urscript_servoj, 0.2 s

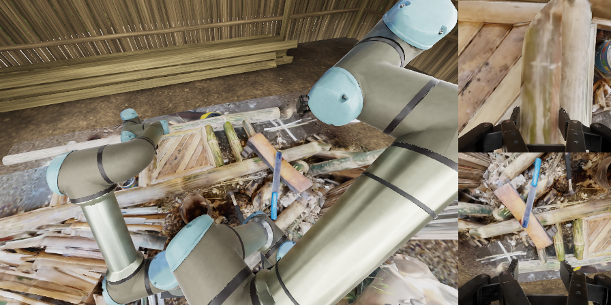R joints 37 -123 82 -68 -67 -49, 336 -268 685, 48 1 -88, 0 100 1, 58. L joints 101 -54 82 -118 -91 -5, 651 481 165, -1 0 -100, -29 96 0, 52. Camera -83 -4 1030, 63 -1 -77, -5 -100 -2
servoj([0.6382, -2.1391, 1.4305, -1.1835, -1.1720, -0.8562]) # right
rq_move(87) # right
servoj([1.7664, -0.9484, 1.4337, -2.0559, -1.5797, -0.0823]) # left
rq_move(104) # left

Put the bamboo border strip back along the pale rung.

rq_move(85) # right
servoj([1.7665, -0.9368, 1.4444, -2.0806, -1.5800, -0.0830]) # left
rq_move(221) # left
